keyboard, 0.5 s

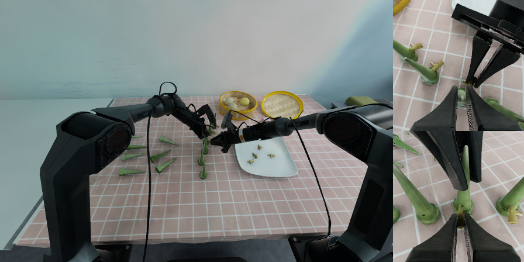R 80 483 393, -76 59 26, 34 2 94, 7. L 45 441 410, 59 80 12, 20 -1 -98, 9. Camera 515, 0 72 69, 100 0 0

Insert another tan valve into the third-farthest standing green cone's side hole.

R> w4 x7 L> x9
